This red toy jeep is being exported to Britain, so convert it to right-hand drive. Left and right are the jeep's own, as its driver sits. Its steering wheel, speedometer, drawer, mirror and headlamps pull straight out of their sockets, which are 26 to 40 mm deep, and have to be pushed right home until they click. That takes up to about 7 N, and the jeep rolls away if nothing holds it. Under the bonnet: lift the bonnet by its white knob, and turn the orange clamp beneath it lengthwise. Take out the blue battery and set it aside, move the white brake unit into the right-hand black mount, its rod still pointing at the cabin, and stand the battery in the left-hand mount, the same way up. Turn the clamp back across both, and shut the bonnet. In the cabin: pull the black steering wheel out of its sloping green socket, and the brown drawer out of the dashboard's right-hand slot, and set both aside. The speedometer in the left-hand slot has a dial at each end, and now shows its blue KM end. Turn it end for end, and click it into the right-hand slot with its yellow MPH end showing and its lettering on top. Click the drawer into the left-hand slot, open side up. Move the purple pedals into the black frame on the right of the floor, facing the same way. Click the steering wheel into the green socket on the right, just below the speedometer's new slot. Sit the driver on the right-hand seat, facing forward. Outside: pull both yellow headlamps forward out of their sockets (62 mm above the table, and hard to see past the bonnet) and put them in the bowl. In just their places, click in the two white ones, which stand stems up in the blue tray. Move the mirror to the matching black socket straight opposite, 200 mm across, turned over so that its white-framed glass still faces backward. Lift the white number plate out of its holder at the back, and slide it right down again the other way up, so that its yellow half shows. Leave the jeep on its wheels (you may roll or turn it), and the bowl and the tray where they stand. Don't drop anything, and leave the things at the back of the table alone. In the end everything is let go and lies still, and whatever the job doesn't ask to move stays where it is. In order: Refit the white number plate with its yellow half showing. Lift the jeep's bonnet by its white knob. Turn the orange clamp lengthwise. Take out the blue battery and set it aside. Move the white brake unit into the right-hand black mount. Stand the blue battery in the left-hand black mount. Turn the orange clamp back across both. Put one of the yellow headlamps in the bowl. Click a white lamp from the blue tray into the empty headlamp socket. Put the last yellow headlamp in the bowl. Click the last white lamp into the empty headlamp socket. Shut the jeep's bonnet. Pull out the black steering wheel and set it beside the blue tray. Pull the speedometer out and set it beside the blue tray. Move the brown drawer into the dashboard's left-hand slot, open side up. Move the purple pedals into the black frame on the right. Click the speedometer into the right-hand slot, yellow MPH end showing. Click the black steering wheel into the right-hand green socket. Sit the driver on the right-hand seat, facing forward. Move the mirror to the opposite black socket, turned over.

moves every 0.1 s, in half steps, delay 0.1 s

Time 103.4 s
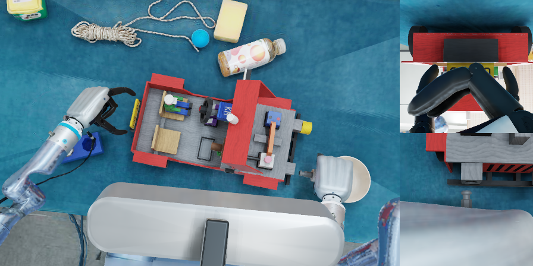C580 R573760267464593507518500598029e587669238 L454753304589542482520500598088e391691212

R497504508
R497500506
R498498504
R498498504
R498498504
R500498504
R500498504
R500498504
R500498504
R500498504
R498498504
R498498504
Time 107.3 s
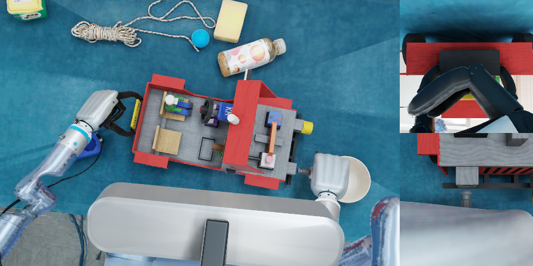C580 R572761269467594508519499598029e585671239 L459758304589542482520500598080e395696212

hold
hold
R496500500
R490500501
R490500501
R492500501
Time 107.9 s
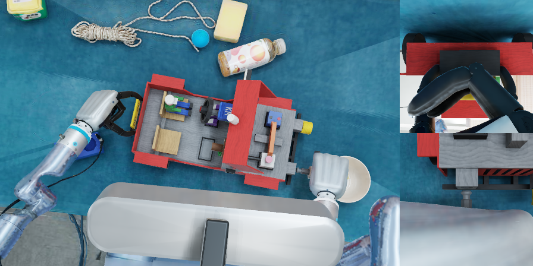C580 R571761269467594508519498598029e585672239 L458758304589542482520500598080e395696212

R492500501500500502490
R490502501
R488502501
R486502501
R486500501
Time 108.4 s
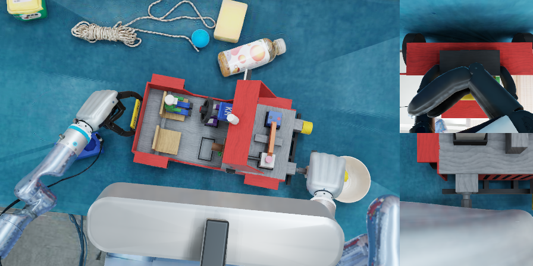C580 R570761269466594508520499598029e584672239 L458758304589542482520500598080e395696212

R482500502
R478500504
R476500504
R476500504
R482504506500500498490
